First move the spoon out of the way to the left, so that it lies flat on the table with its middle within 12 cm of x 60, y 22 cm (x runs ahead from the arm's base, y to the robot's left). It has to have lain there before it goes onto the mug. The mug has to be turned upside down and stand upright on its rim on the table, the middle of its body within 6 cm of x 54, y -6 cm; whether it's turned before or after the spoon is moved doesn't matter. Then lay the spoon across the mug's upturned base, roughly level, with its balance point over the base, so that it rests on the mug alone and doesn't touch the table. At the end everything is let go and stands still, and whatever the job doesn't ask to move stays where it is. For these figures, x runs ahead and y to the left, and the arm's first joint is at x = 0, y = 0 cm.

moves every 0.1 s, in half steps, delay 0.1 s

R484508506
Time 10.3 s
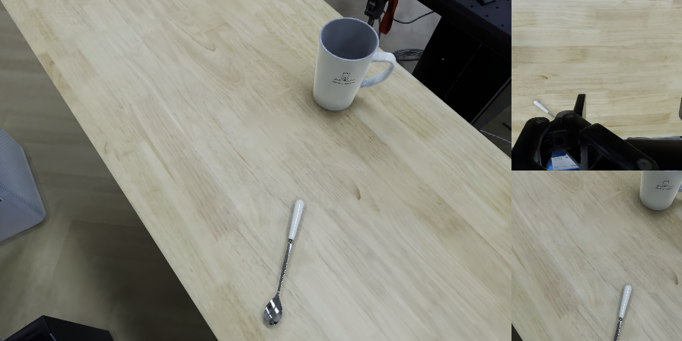C563 R587545301498598482560487421088e649440407

R467516509500496500500
R428534522502492501500
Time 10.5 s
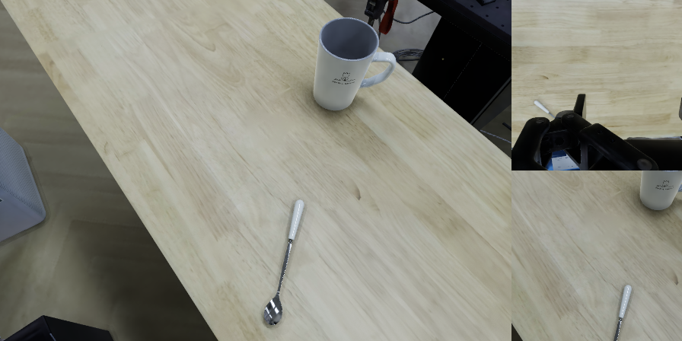C563 R586546301499598483561487422088e648440406

R403546527504490502500
R386552531504488502500
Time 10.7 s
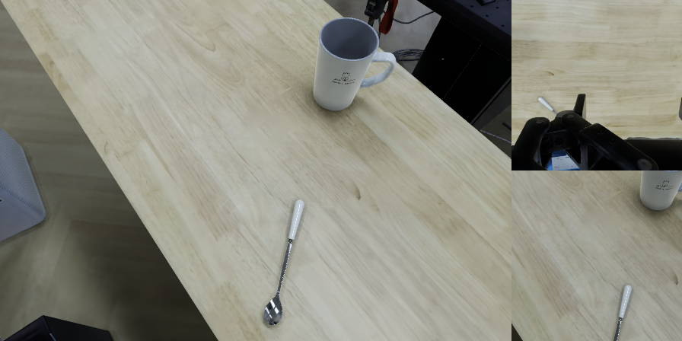C563 R578550304499599483563488424088e644439403

R387552529502488501500
R387552529502488501500
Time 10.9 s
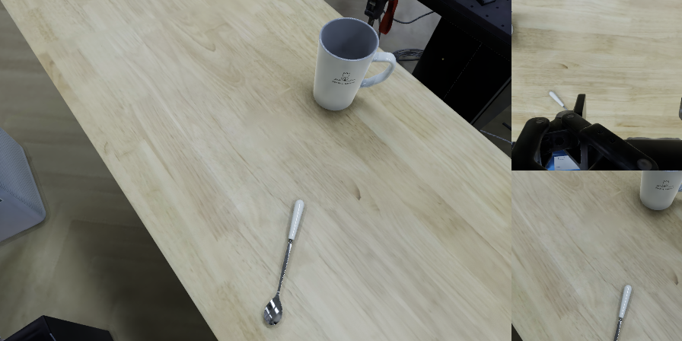C563 R566556308499599485567489426088e637438397

R385552532504488502500
R390550528504488502500
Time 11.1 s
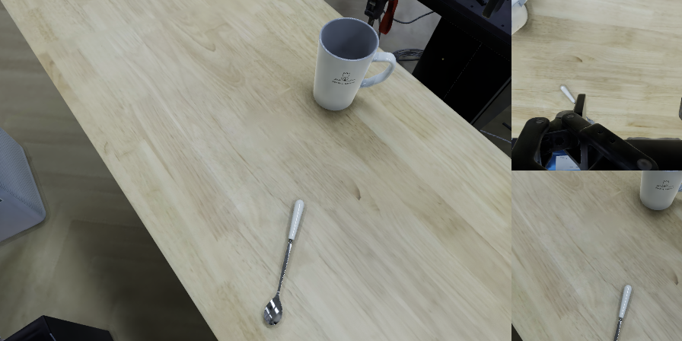C563 R554562311500599485570490429088e629439391

R394548528502488501500
R424534520502492501500
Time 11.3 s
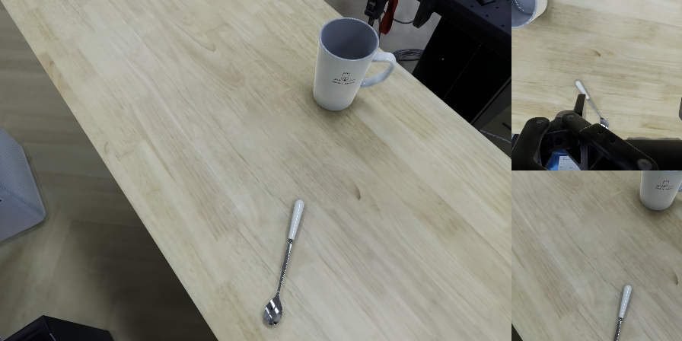C563 R543567315500599487573491432088e622440386

R451520510
R485504499
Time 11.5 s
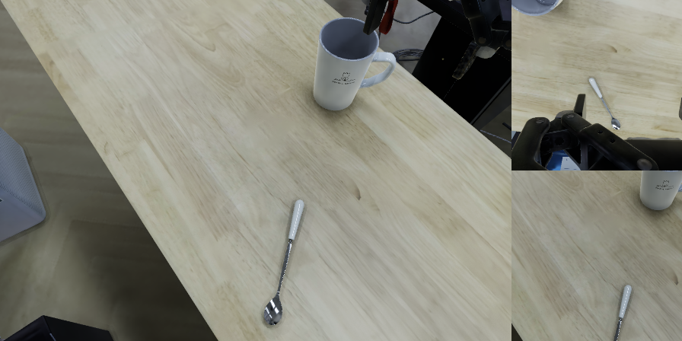C563 R535571317500599488575492434088e616442383

R496500500
hold
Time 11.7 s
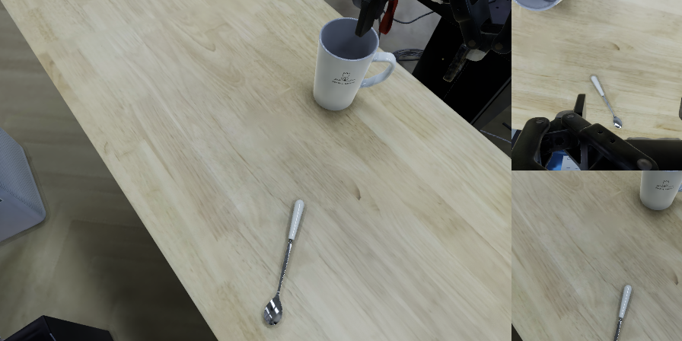C563 R534571317500599488575492434088e615442382

hold
hold
R491516491500494500460
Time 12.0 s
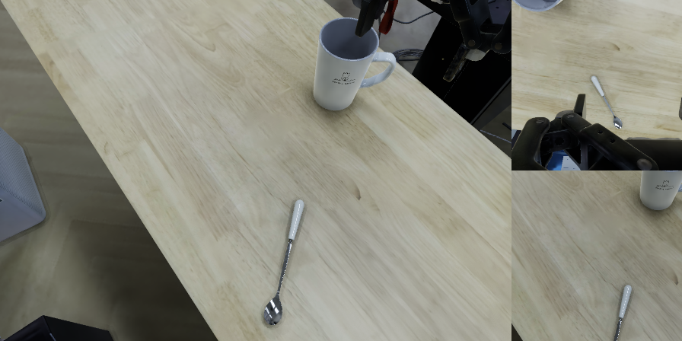C563 R534571317500599488575492434088e615442382

R483534483503488499460
R466576464506480501460
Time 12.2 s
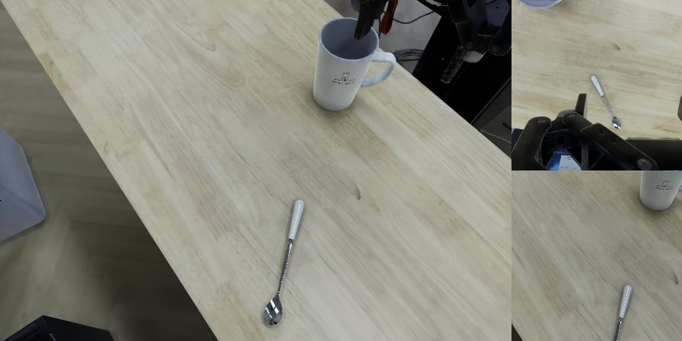C563 R533573316500599488577492437081e613443380

R452602451508474502460
R447618444508470502464
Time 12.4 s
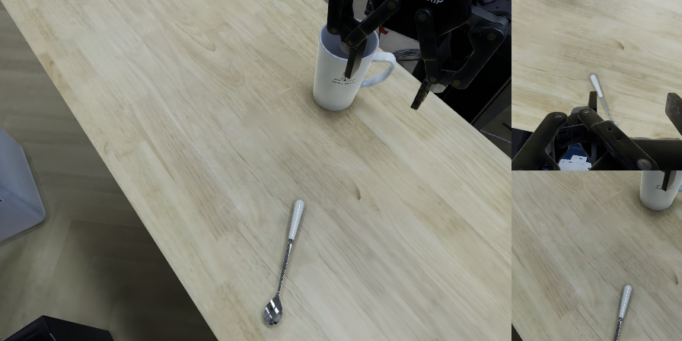C563 R530582312501600491582494443063e607447374

R444616445508468502473
R444610445507470503482
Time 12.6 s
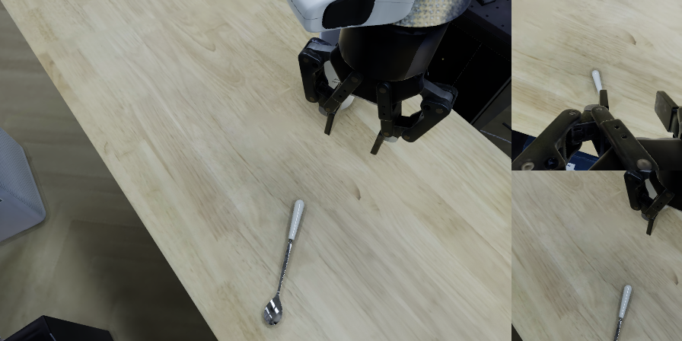C563 R525595307501600494588496453045e597455365

R446612446509470504491
R452606451508476502500
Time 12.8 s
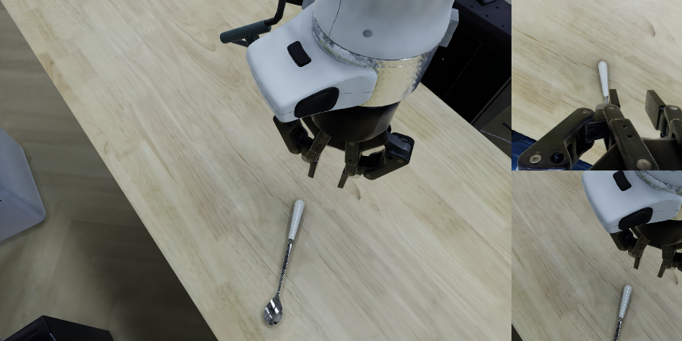C563 R519607301501600497593498464032e589465358

R457598455506484501500
R471566473503492499500
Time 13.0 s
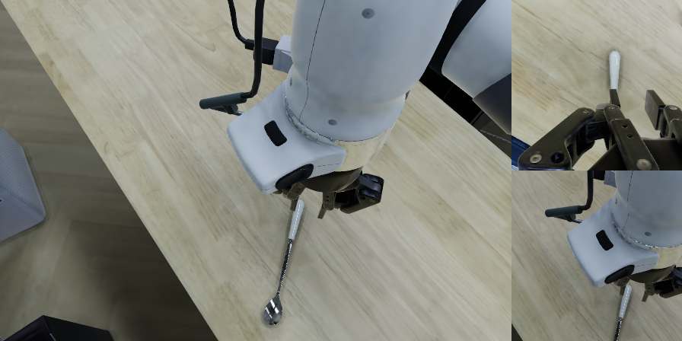C563 R515618297500600499596500471031e583475352

R483542485
R495512496
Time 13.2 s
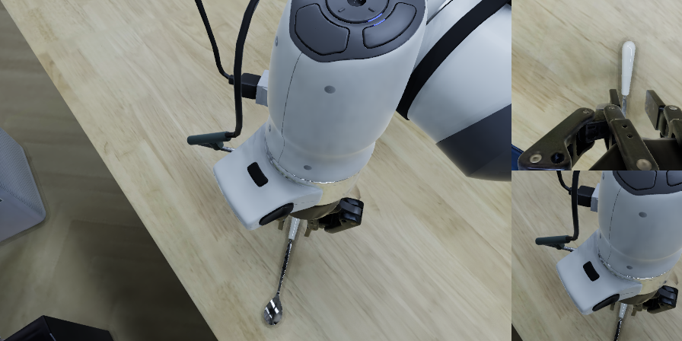C563 R512625294500600500596500473031e580482350

hold
hold
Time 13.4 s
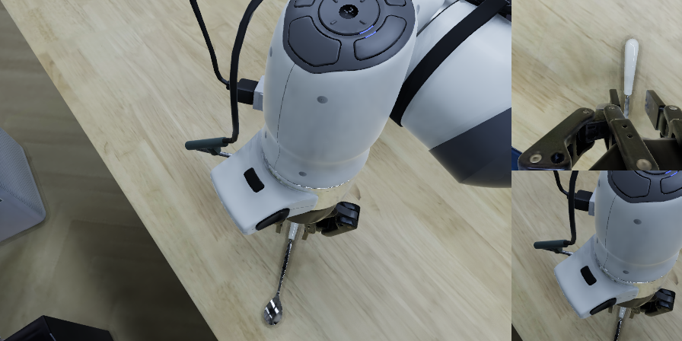C563 R512626294500600500596500473031e580483349

hold
R501510498
R499520497
R498530499
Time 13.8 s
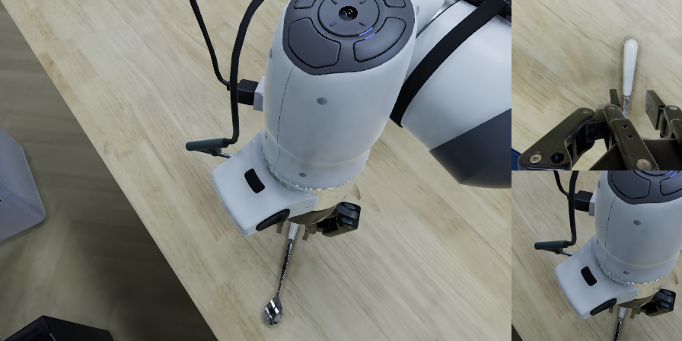C563 R512627294501600500596499474031e579484349

R496532498499502502500
R498522499
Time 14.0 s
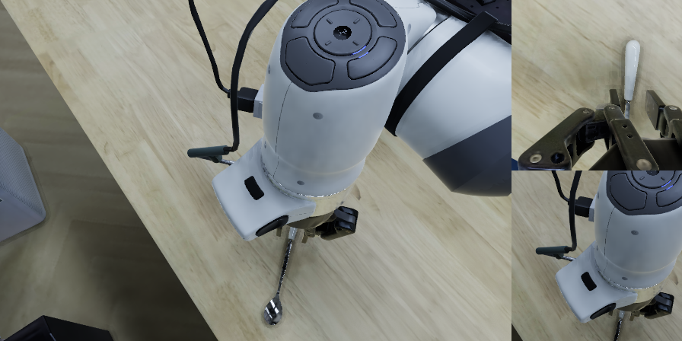C563 R512630294501600500596499473031e579486348

R499514497
R499506497500500500468
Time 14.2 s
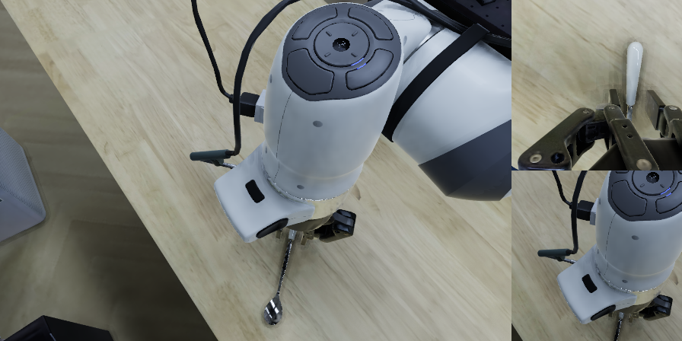C563 R512632294500600500596500473031e578487348

R498504499500500500468
R498502499500500500470
